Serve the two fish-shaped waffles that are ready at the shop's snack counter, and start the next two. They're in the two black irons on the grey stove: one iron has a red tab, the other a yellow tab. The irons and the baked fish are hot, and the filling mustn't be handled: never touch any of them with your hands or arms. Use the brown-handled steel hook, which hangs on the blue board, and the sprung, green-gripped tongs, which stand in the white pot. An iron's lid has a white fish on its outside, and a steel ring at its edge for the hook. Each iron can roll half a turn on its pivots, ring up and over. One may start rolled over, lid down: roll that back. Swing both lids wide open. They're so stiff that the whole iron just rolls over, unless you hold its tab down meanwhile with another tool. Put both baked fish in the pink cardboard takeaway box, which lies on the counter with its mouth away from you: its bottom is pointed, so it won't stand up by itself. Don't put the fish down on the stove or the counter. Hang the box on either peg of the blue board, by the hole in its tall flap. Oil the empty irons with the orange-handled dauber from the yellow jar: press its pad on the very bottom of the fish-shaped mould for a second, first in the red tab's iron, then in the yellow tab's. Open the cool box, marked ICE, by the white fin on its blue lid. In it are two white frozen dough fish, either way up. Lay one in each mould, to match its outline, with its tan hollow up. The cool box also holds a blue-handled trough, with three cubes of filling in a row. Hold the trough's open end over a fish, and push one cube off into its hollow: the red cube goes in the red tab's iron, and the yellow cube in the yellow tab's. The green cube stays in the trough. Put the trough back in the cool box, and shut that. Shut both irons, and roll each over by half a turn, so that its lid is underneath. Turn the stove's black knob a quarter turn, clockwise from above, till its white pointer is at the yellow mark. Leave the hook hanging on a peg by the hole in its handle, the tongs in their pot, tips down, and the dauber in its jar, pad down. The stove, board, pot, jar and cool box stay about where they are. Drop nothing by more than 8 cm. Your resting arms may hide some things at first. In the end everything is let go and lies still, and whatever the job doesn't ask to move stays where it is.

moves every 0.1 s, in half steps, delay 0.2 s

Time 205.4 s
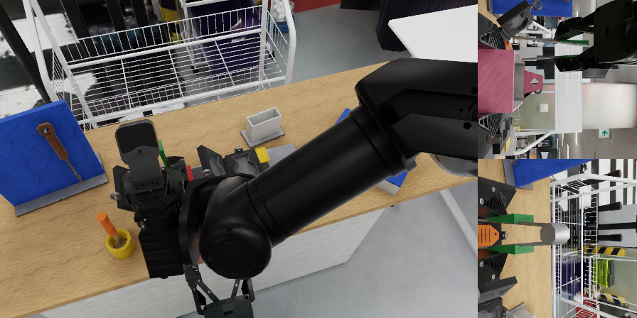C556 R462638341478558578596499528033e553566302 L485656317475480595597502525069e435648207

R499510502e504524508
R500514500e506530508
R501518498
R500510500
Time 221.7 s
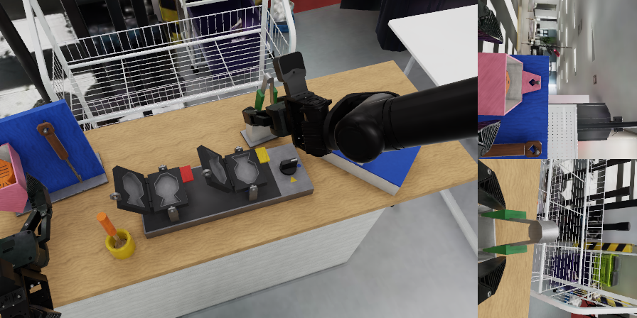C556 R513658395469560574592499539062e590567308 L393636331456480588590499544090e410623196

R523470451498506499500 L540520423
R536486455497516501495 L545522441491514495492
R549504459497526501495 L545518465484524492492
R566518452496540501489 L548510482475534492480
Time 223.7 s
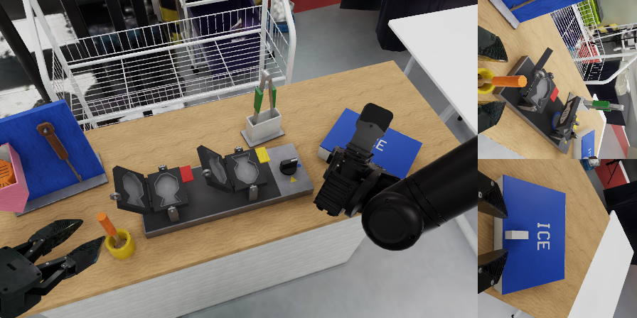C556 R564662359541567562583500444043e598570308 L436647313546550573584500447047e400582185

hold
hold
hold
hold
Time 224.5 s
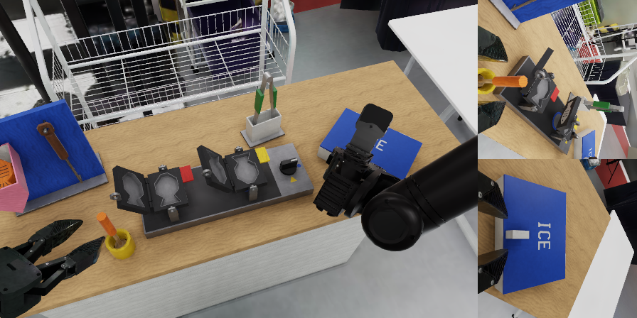C556 R564662359541567562583500444043e598570308 L436647313546550573585500447047e400582185

hold
hold
hold
hold
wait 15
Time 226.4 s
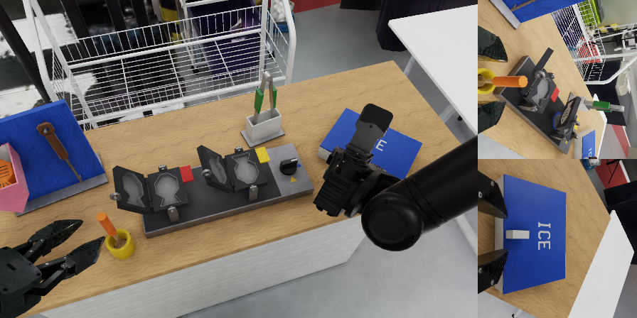C556 R564662359541567562583500444043e598571308 L436647313546550573585500447047e400584186

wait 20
R508510513 L509510511
R513518525500502500500 L516518522
R514514521e487494502 L513512519
R509510518e480488502 L508504520
R507506517 L509506518
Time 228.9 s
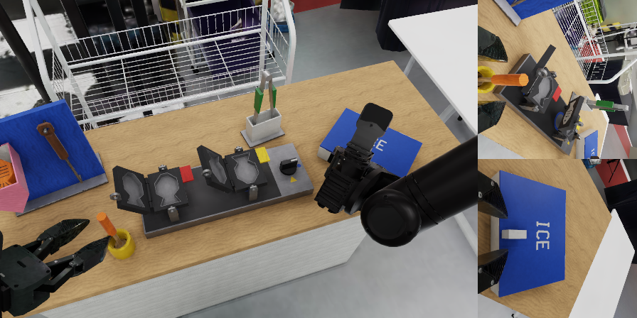C556 R566665362542568560582499443043e598571308 L438650315546551573584500447046e401591187

R512510515 L513506517
R507508511 L508504513
R504504506500502500460e487492500 L507504511
R501500503500502500460e483488501 L507506511
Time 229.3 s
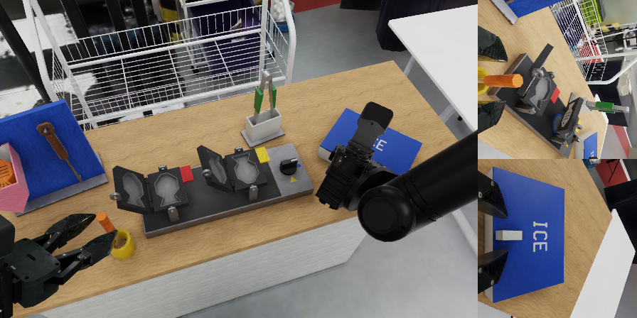C556 R567666364542567561583500444043e596570308 L440652318546550573585500447046e401598188

R498494506503498499467 L509508511
R501498503500498500486 L509508511
R501498504500500500488 L506504508
R499498504500500500488 L503500505501500498460
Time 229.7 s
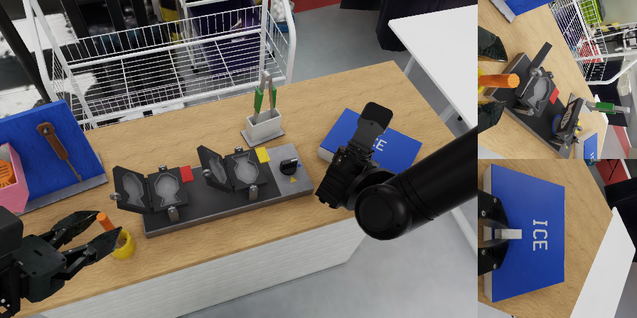C556 R567667364542567561582499443013e594569308 L441653320546551573585500447046e402601190

R499498504502500501488 L501500503502500501460
L502500501502500501464
L502500501500500500483
L502500501500500500485
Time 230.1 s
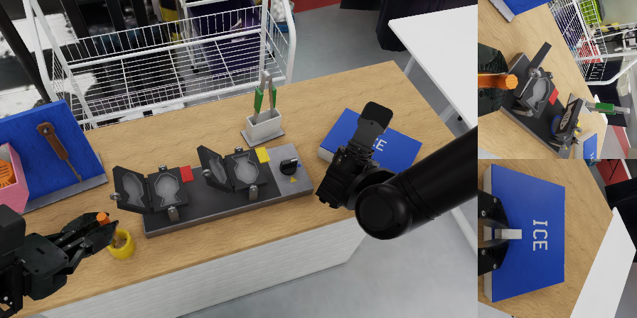C556 R567667364543567561582499443013e594569308 L441653320546550573585501447016e402602190

L502500501500500500485
L502500501500500500485
hold
hold
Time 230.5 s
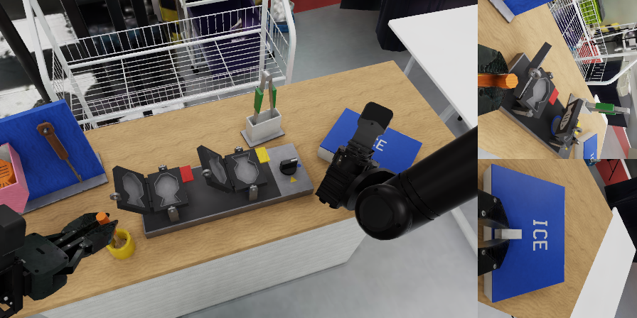C556 R567667364543567561582499443013e597568307 L441653321546550573585501447016e402602190

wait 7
R502484507489500507490 L502474501
R503468509478500516490 L500448500
R506454515474502521490 L499428504
R507452517472502522490 L499432502
R511450523469502523490e583500464 L520444504
R515448526471502524490e571514471 L534456507
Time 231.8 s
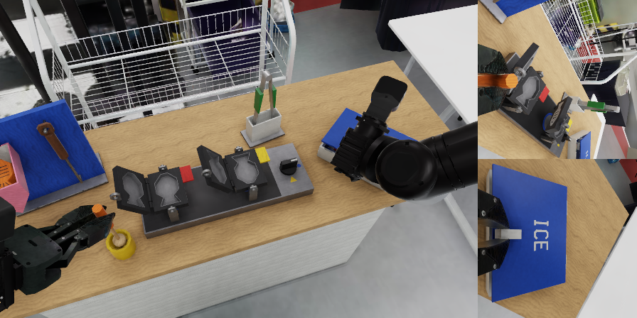C556 R568661365533582546583498444013e609564303 L442642320546550573585499447016e401599191

R523440539479504518490 L558454509
R530432550488504511490 L570446513
R539434561 L564452523502496501490
R538444563e509514499 L547466530502490501490
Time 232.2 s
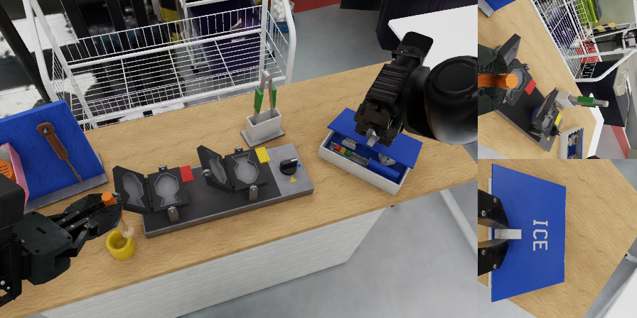C556 R572651371522593530583498444013e619565299 L452634322545551573585500447016e401601195

R529460547e508520501 L530480525500492500490
R530472548 L520492534500492500490
R536474556 L515502551500488500490
R534478549 L512504540500492500490
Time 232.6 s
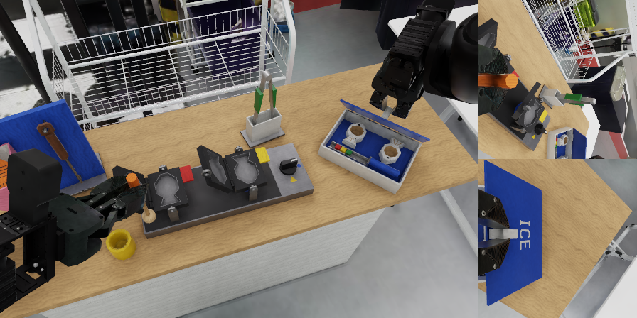C556 R577644379522593530583498444013e620565298 L459630327541551576588500452016e403608204

R527488539 L508504540500492500490
R523494533e493520508 L503508547500490500490e525530552
R522496530e495524509 L508510545498492499490e525528551
R517498525 L504506537498494499490
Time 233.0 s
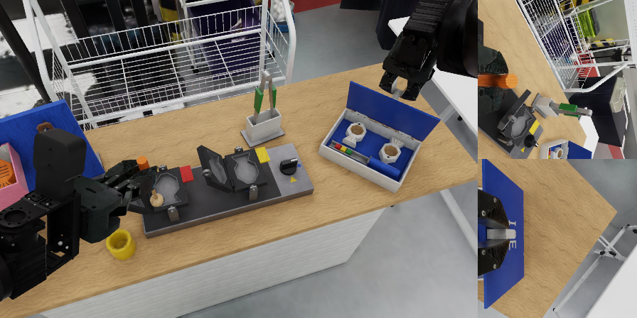C556 R583640388522593530583499444013e618566300 L462631337535551578591500459016e407614216

R515498520 L502502532500494500490
R513500519 L500504525
R511500516 L500504519
R512500515 L499502516500496500490
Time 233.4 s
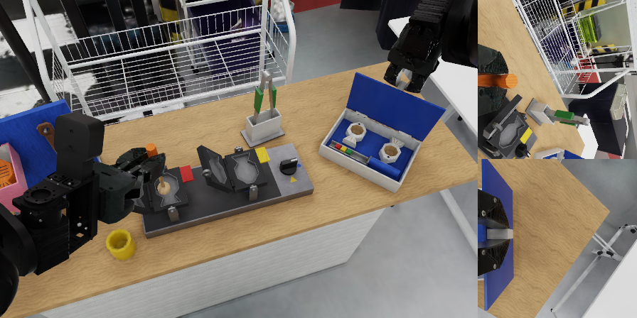C556 R586640392522593530582499443013e616569301 L463633343532552579593500462016e411617223

R511500512e499516504 L501502515
R511500512e499518504 L501502515500496500490
R508502513 L499502515
R507500511 L499502510
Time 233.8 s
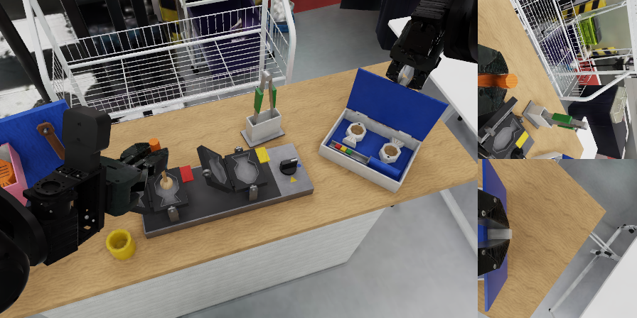C556 R587640394522593530582499443013e615570302 L463633347530552580593500465016e412618226

R504500506 L496500505
hold
hold
hold
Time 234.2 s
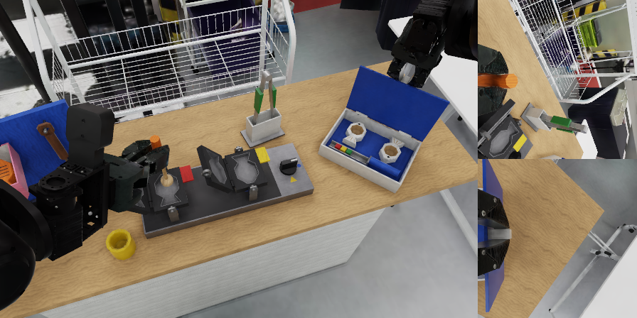C556 R588640396522593530582499443013e614571303 L463633348530552580594500465016e413619226

hold
R502500501500500500530 L499518502
R502500501500500500530 L497534503501498498490
R500500500500500500526 L499540497
R498500499500498500511 L497530497
R495478490 L498522499
R489458482 L498520499
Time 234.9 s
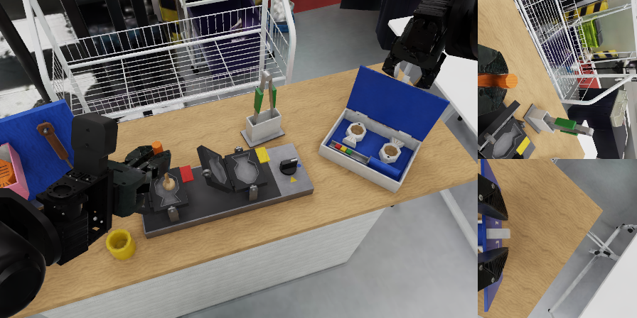C556 R588640396522592531582499443041e615570302 L463639348529551581594500466016e414621225

R477462475502500501505 L498514499
R472482470503500499505e523504489 L499512497
R466508455503498497511e532514485 L497512495
R457524446505496497509 L497512495
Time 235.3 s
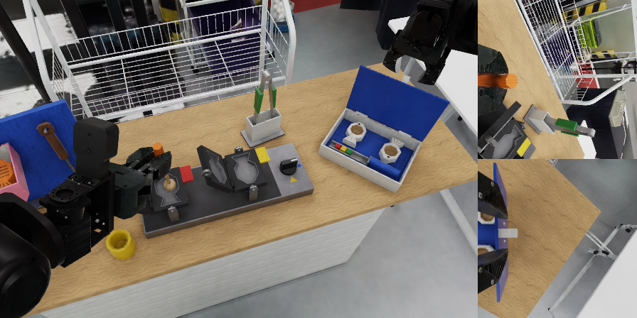C556 R586634392524592532582499442045e618570301 L463640349530550581594500466016e414622224

R463526452503496497506 L497512495
R469532460503496497500 L497512495
R477538467 L497512495
R480540466501498498500 L499512497
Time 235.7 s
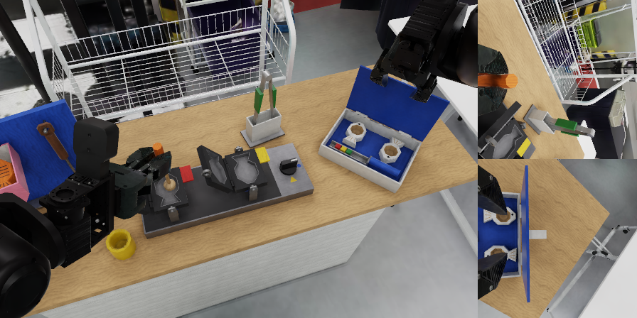C556 R580638385525590536582500443053e622572299 L463640349530550581594500466016e414622224

R485530474 L499512497
R486524479501498498500 L499512496
R489520484e497490501 L499512496
R490518486e496486501 L499512497
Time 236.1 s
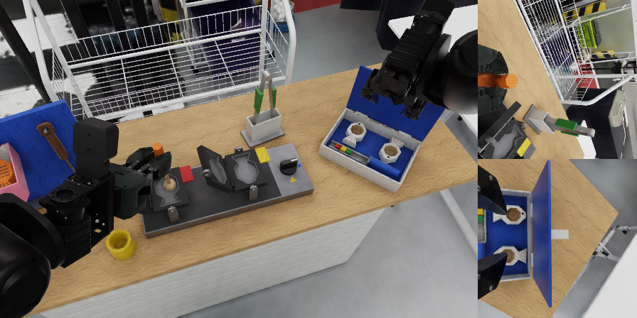C556 R577644380526589537582500443053e623574298 L463640349530550581594500466016e414622224

R494512487501500498500 L499512497
R494512487 L499512496
R491512489 L499512496
R493514489501498498500 L499512497
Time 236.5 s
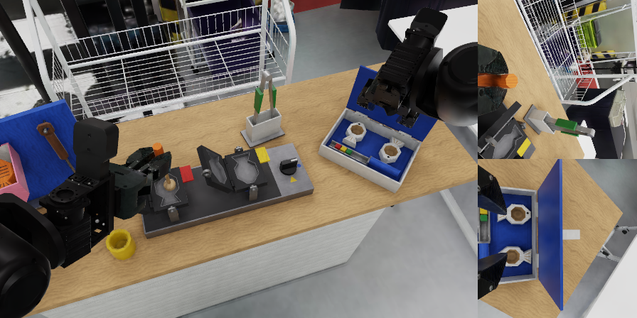C556 R575648377526589538582500443053e623573298 L463640349530550581594500466016e414622224

R493510489 L499512497
R497508491 L499512496
R499502496e498490499 L499512496
Re497488501 L499512497
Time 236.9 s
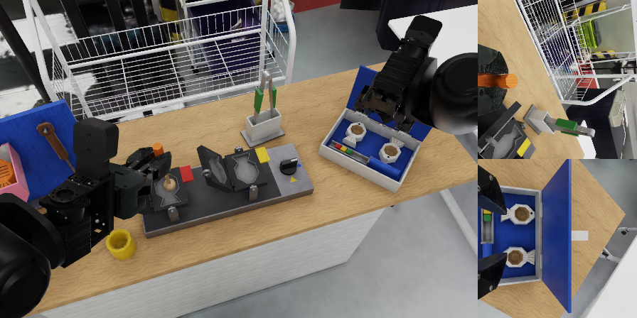C556 R574649376527588539583500444053e623573299 L463640349530550581594500466016e414622224

L499512497
R497500497 L499512496
R497502497 L499512496
R497502497 L499512496
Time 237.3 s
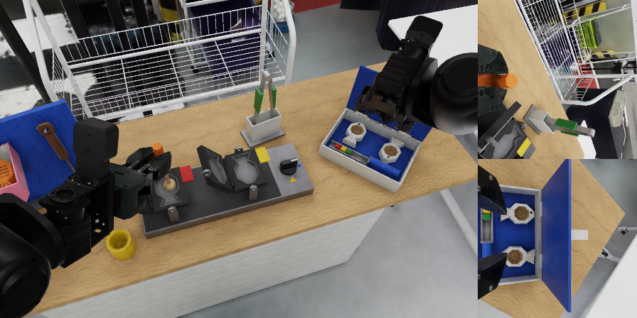C556 R575649376527588539583500444053e622572299 L463640349530550581594500466016e414622224

R499502496 L499512496
R499500496 L499512497
R499500496 L499512497
R499500496 L499512496
R499502496 L499512496
L499512496
L499512496
L499512496
R495522515 L499506496
R489544532503500499500 L499502497
R489560539504500495495 L499496497
R491562541504500495495 L499490497
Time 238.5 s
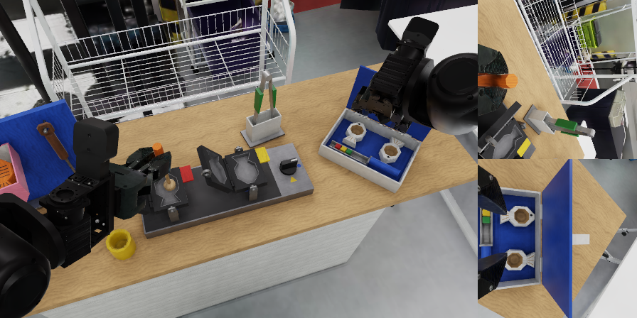C556 R573653379526588540583500444053e619573300 L463640348530551581594500466016e414621224

R491558541505500497500 L498486499
R494550538505502497500 L501464503504500501490
R494546532503502497500 L505446504505502504490
R498526520 L527436509
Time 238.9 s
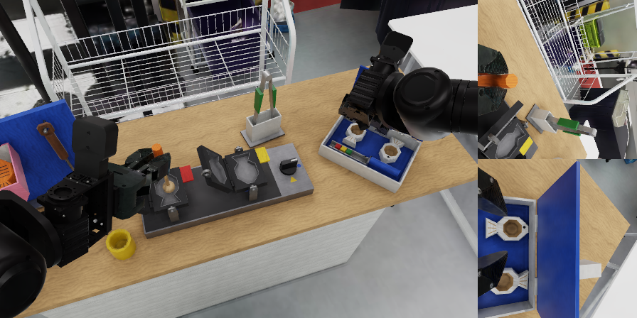C556 R570665387528586543583500444048e612578305 L463638348529552580594500466016e414620226

R502508507 L546440513
L535462509
L530464510
L542456512
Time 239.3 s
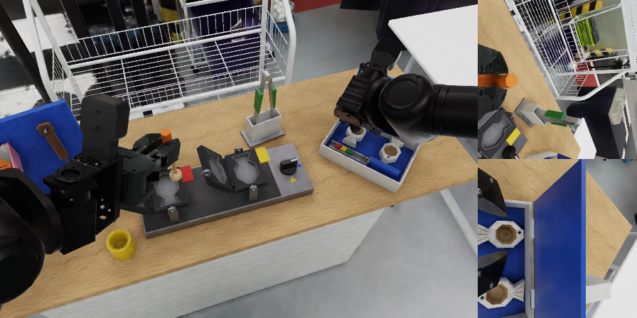C556 R570668390529585543583500444048e608580306 L470628349530551581593502464016e416618233

L559442513
L535462509
L539474511
L553476513
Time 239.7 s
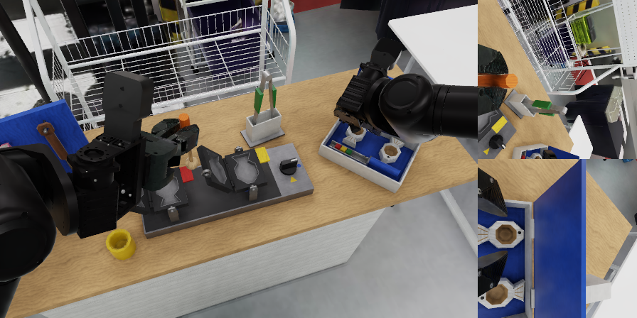C556 R570668390529585543583500444048e608580306 L479620351530551581593502465016e421617242

L544480508
L539506509e510498514
L549528512e517508512
L544526508
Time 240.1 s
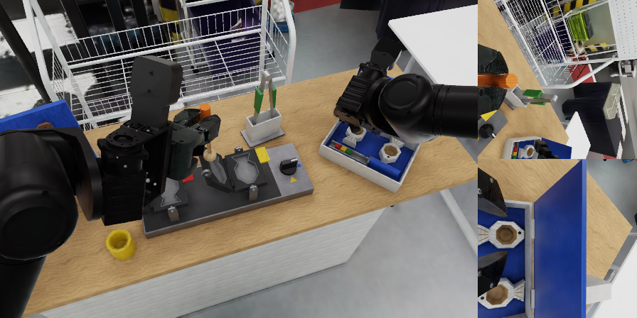C556 R570668390529585543583500444048e608580306 L487619353529551581594502465016e426617247

L537526508
L534530513
L540536507
L529526508
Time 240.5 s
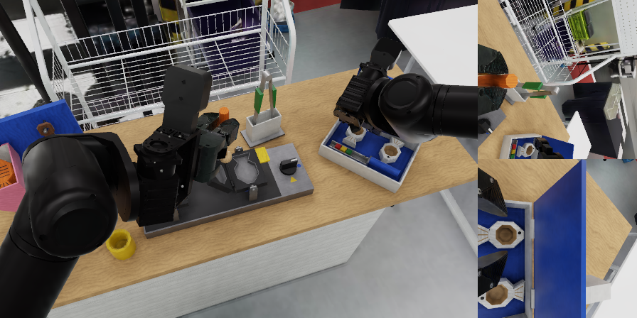C556 R570668390529585543583500444048e608580306 L496625355529551581594502465016e429619249

L523520506
L522516505
L517512506
L513510504
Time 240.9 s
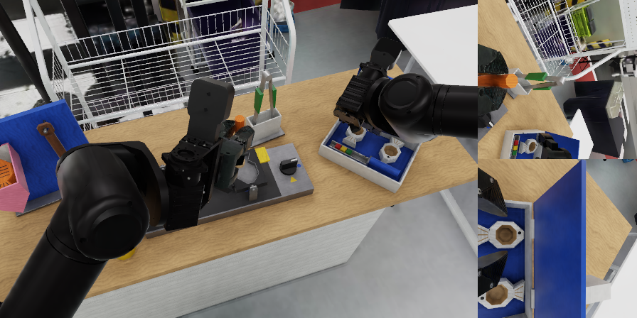C556 R570668390529585543583500444048e608580306 L501630356529551581594502465016e432622250

L511508504
L511508504
L511508504
L511508504
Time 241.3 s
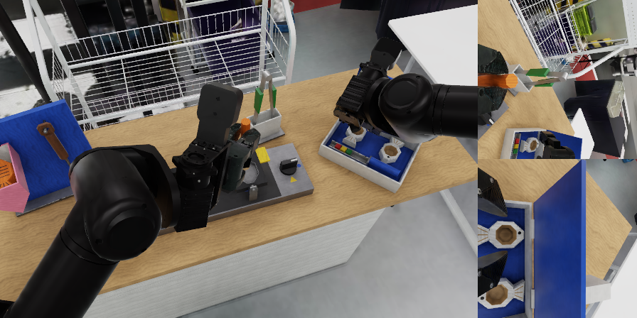C556 R570668390529585543583500444048e608580306 L503632356529551581594502465016e434623250

L508502503
L503498503
hold
L501496503
